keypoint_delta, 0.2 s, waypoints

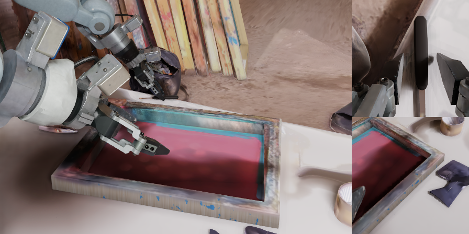R -38 335 536, 67 60 44, 54 2 -84, 101. L -41 544 1100, 58 82 3, 4 0 -100, 35. Camera 558, 0 49 87, 100 0 0

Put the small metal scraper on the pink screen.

L500502500499500535501500465
